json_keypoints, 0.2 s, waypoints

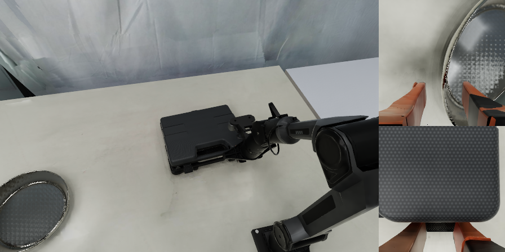R 269 -282 42, 26 1 -97, 5 -100 0, 27. L 162 465 51, 30 -36 -88, 57 -68 47, 40. Camera -92 -15 717, 60 -15 -78, -21 -98 2
{"right": {"points": [237.9, -284.0, 158.0, 267.3, -258.7, 42.0, 269.8, -305.9, 42.0]}, "left": {"points": [126.3, 508.6, 157.1, 178.9, 444.7, 65.2, 144.9, 485.2, 37.1]}}

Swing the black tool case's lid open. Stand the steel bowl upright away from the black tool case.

{"right": {"points": [244.7, -283.0, 210.8, 283.5, -258.7, 97.9, 286.9, -301.1, 97.9]}, "left": {"points": [130.5, 507.2, 199.9, 177.6, 444.3, 104.3, 145.9, 488.8, 78.5]}}
